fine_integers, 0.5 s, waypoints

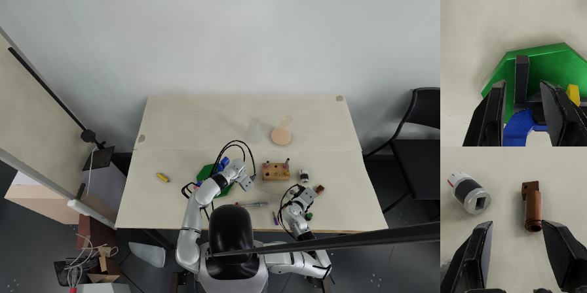R 266 -347 55, 61 -65 -45, -75 -66 -6, 42. L 340 -24 69, 9 13 -99, -71 70 3, 29. Camera -96 17 1053, 53 1 -85, -3 -100 -3
26622,-34724,5453,21610,-10205,13703,4197,34036,-2371,6909,-11609,27700,1359,2854

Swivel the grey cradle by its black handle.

26304,-37031,4108,21341,-11399,13090,4206,33994,-2317,6786,-11769,27663,1315,2816
